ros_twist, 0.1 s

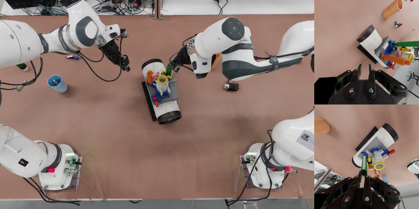R 377 -52 319, 23 44 -87, -87 49 1, 12. L 415 172 224, -23 -41 -88, -43 -77 47, 25. Camera -87 14 1038, 35 0 -94, -1 -100 0

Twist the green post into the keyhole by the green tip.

right_twist: {linear: {x: -0.001, y: -0.001, z: -0.012}, angular: {x: 0.00, y: 0.00, z: 0.00}}
right_gripper: {position: 0.000}
left_twist: {linear: {x: 0.000, y: 0.000, z: 0.000}, angular: {x: 0.00, y: 0.00, z: 0.00}}
left_gripper: {position: 0.025}
